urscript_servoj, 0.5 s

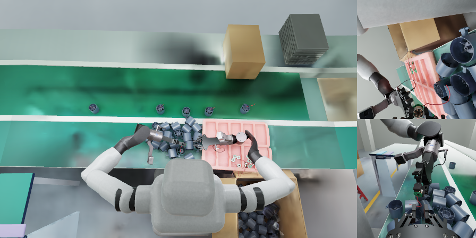R joints 13 50 -47 -86 43 -24 64, 289 -65 163, -8 99 -11, 100 8 1, 16. L joints -29 47 56 -97 84 -58 22, 284 10 165, -20 -90 -38, 31 31 -90, 22. Camera 32 29 1347, 32 0 -95, 0 -100 -1
servoj([0.2302, 0.8795, -0.8168, -1.5049, 0.7488, -0.4135, 1.1093]) # right
rq_move(199) # right
servoj([-0.5022, 0.8284, 0.9711, -1.6845, 1.4728, -1.0056, 0.3889]) # left
rq_move(174) # left

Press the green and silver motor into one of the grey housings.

servoj([0.2904, 0.8551, -0.8494, -1.4682, 0.6644, -0.3747, 1.1250]) # right
rq_move(202) # right
servoj([-0.7424, 0.7960, 1.1254, -1.7587, 1.5124, -1.1286, 0.1897]) # left
rq_move(255) # left
